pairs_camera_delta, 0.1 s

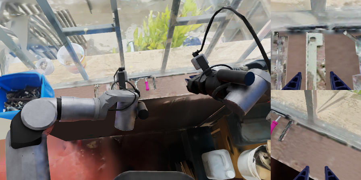R 216 -47 781, -34 -23 91, 85 -49 20, 21. L -47 6 907, -7 -25 96, 99 -13 4, 37. Camera 850, -2 -39 -92

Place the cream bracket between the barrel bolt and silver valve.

R: position x=+0 y=+0 z=+0 grip=+1 | L: position x=+2 y=+5 z=-20 rotation rx=-0.1 ry=+0.0 rz=+0.1 grip=+1
